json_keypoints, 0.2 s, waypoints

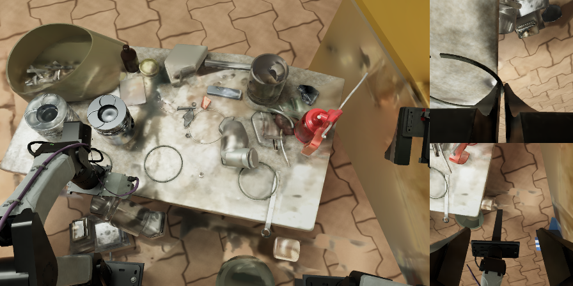R 274 -344 305, 44 4 -90, 2 -100 -3, 87. L 224 381 30, -4 0 -100, -100 9 4, 4. Camera 45 36 888, 36 1 -93, 7 -100 2
{"right": {"points": [221.0, -348.0, 412.5, 272.7, -290.3, 306.4, 274.8, -397.2, 303.3]}, "left": {"points": [229.1, 381.7, 149.4, 212.2, 382.5, 30.0, 236.5, 380.2, 29.1]}}

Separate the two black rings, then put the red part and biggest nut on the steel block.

{"left": {"points": [241.3, 391.4, 144.1, 229.8, 392.1, 24.2, 249.7, 390.3, 24.0]}}
